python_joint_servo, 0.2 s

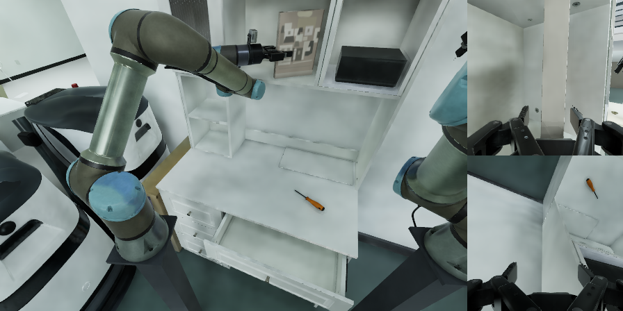R joints 46 -126 111 -96 -70 -41, 380 -500 670, 48 2 -88, -3 100 1, 88. L joints 57 -50 86 -214 -132 181, 644 -18 618, 27 -96 -2, -96 -27 1, 63. Camera -313 119 870, 76 8 -65, 8 -100 -4
right.servo_j([0.799, -2.206, 1.943, -1.682, -1.220, -0.723])
right.gripper.move(0.088)
left.servo_j([1.004, -0.874, 1.493, -3.743, -2.300, 3.154])
left.gripper.move(0.063)

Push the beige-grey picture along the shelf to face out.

left.servo_j([0.983, -0.957, 1.610, -3.628, -2.178, 3.227])
left.gripper.move(0.088)
